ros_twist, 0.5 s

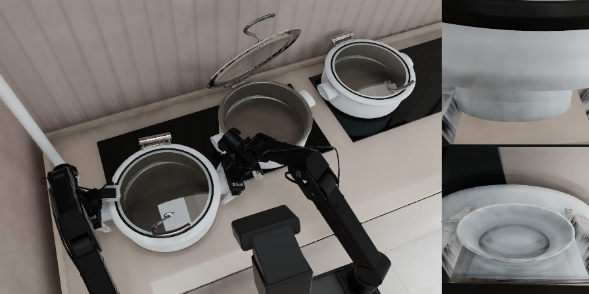R 380 -19 62, 3 48 -88, -100 6 0, 93. L 405 349 54, -4 -32 -95, -100 6 2, 93. Camera -111 148 1120, 51 -17 -84, -32 -95 0

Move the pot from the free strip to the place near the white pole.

right_twist: {linear: {x: 0.007, y: -0.007, z: -0.002}, angular: {x: -0.09, y: -0.18, z: -0.01}}
right_gripper: {position: 0.094}
left_twist: {linear: {x: 0.005, y: 0.001, z: -0.002}, angular: {x: 0.01, y: -0.07, z: 0.01}}
left_gripper: {position: 0.094}
